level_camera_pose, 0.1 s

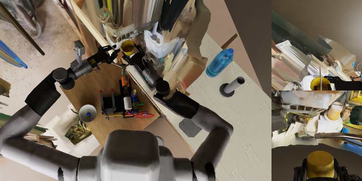R -16 940 497, -59 9 81, -79 15 -59, 60. L -78 875 466, 81 10 58, 59 -11 -80, 22. Camera 1223, 1 95 30, 100 -1 0
R496735374441509581421515441060 L481719366581510558559489420022

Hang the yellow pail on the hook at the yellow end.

R496735374441509581421515441019 L485719370581509558559489420022
